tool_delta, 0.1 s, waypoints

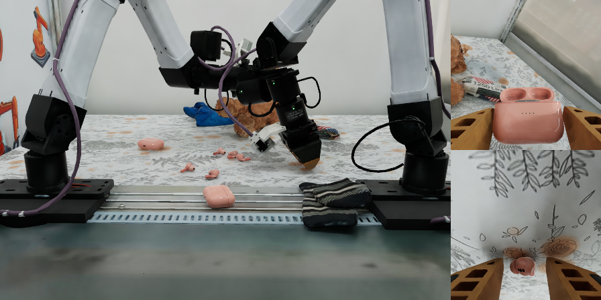R 168 248 794, 32 94 6, -13 -2 99, 37. L 110 104 997, 91 11 41, 40 -55 -74, 60. Camera 263, 0 27 96, 100 0 0

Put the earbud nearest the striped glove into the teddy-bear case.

R500500500500501499479 L500500500500499498490
